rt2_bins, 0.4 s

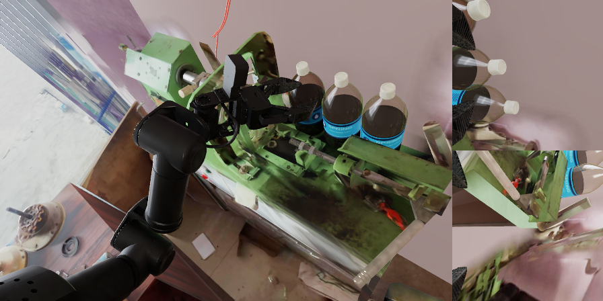R 374 -329 290, 78 23 -59, 28 -96 -1, 95. L 642 90 416, 76 -55 -36, -58 -81 1, 66. Camera 210 -136 961, 34 49 -80, 49 -82 -30

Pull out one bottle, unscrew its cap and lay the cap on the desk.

0 128 128 128 128 128 128 0 152 123 124 133 131 137 98
